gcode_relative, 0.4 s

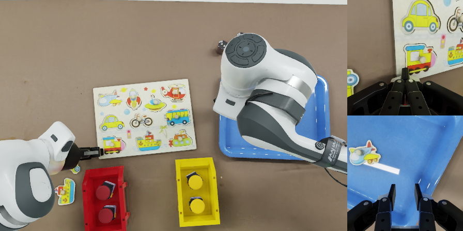R 569 -203 68, -11 -20 -97, -32 93 -15, 34. L 429 207 19, 7 -45 -89, 9 -89 45, 1. Camera 423 -11 867, 14 0 -99, 0 -100 1

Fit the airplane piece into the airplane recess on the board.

T1 G91 G1 X-6.8 Y-56.2 Z0.0 A-3.1 B2.5 C1.1 S38.2
